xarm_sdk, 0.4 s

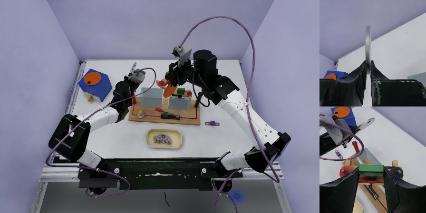R 332 -41 369, 67 67 -32, 70 -71 0, 40. L 435 152 231, 99 -14 -2, -13 -87 -48, 6. Camera -167 9 942, 50 -1 -86, 0 -100 0
right.set_servo_cartesian([332.3, -40.9, 368.9, 179.9, -71.3, 44.7])
right.set_gripper_position(394)
left.set_servo_cartesian([435.1, 151.6, 231.1, -91.9, -61.4, -96.3])
left.set_gripper_position(59)

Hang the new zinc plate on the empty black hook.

right.set_servo_cartesian([332.3, -40.9, 369.0, 180.0, -71.4, 44.7])
right.set_gripper_position(252)
left.set_servo_cartesian([393.3, 87.0, 266.3, -57.3, -76.8, -148.4])
left.set_gripper_position(0)
